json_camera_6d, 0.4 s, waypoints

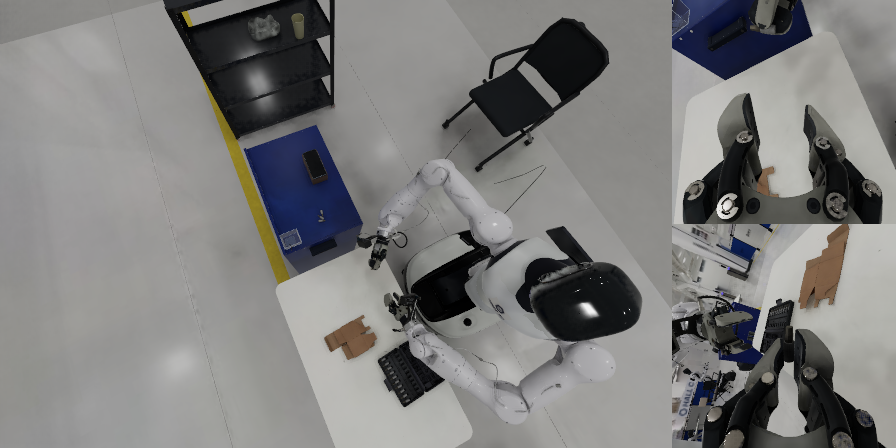R 179 199 1338, -30 95 -8, -42 -5 90, 10. L 244 319 1287, -41 -64 65, 88 -8 47, 42. Camera 1531, 0 -30 -95
{"right": {"position": [0.179, 0.199, 1.338], "rotation": [-0.857, -0.301, -0.419, -0.423, -0.054, 0.905], "gripper": 0.010}, "left": {"position": [0.244, 0.319, 1.287], "rotation": [0.245, -0.763, -0.599, 0.880, -0.084, 0.467], "gripper": 0.042}}

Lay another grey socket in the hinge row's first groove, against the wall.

{"right": {"position": [0.196, 0.218, 1.336], "rotation": [-0.863, -0.226, -0.453, -0.461, -0.018, 0.887], "gripper": 0.000}, "left": {"position": [0.235, 0.294, 1.296], "rotation": [0.280, -0.723, -0.632, 0.874, -0.081, 0.479], "gripper": 0.043}}
